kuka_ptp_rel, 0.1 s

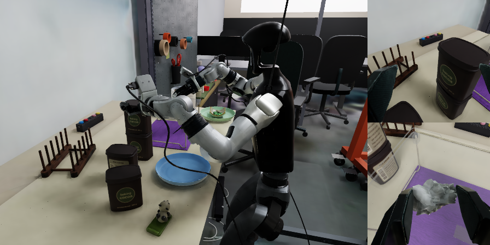R joints -53 -59 9 -11 85 67 -17, 377 -126 195, 77 40 -49, 47 -88 1, 45. L joints -46 56 13 -3 -47 54 -32, 396 186 258, 81 -56 -19, -57 -82 2, 85. Camera -10 859 506, 31 -87 -38, -94 -34 0

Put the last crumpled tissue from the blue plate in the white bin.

R: PTP_REL {A1 0.93, A2 -0.81, A3 -0.87, A4 0.83, A5 -0.53, A6 -0.64, A7 0.81}
R: GRIP(0.0)
